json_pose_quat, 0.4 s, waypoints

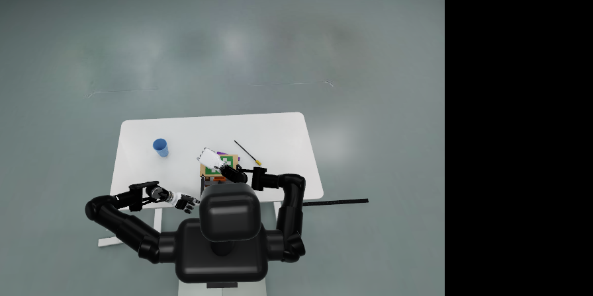R 433 87 160, 11 45 -89, 49 75 44, 30, tips -45 121 184, -47 173 203, -49 123 148, -68 130 138, -88 137 128. L 231 100 120, -2 -100 0, 22 0 -98, 17, tips 36 114 189, 39 170 200, 43 125 148, 65 130 140, 85 134 133. Camera -90 -7 1309, 47 0 -88, -1 -100 0
{"right": {"position": [0.433, 0.087, 0.160], "rotation": [0.005, -0.261, -0.936, -0.238], "gripper": 0.030, "thumb": [-0.045, 0.121, 0.184], "index": [-0.047, 0.173, 0.203], "middle": [-0.049, 0.123, 0.148], "ring": [-0.068, 0.130, 0.138], "little": [-0.088, 0.137, 0.128]}, "left": {"position": [0.231, 0.100, 0.120], "rotation": [0.072, 0.085, 0.703, -0.703], "gripper": 0.017, "thumb": [0.036, 0.114, 0.189], "index": [0.039, 0.170, 0.200], "middle": [0.043, 0.125, 0.148], "ring": [0.065, 0.130, 0.140], "little": [0.085, 0.134, 0.133]}}

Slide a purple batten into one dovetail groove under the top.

{"right": {"position": [0.430, 0.085, 0.153], "rotation": [0.010, -0.262, -0.938, -0.229], "gripper": 0.036, "thumb": [-0.045, 0.123, 0.184], "index": [-0.047, 0.171, 0.203]}, "left": {"position": [0.239, 0.098, 0.123], "rotation": [0.081, 0.086, 0.702, -0.703], "gripper": 0.000}}
